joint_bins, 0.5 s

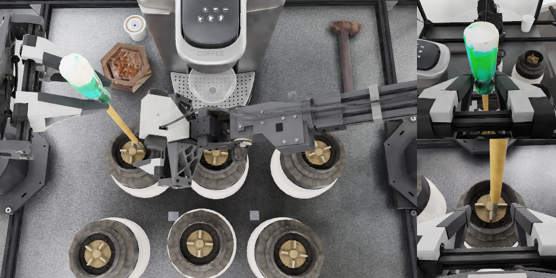R joints 0 17 9 1 8 -2, 1 134 164, -1 82 -58, 100 1 -1, 50. L joints 2 -44 31 -1 32 1, 4 131 408, 2 -94 -33, -100 -1 -1, 23. Camera -163 -2 805, 27 2 -96, 0 -100 -2

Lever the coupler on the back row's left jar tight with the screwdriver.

128 128 128 127 128 130 179 124 126 129 130 129 127 0
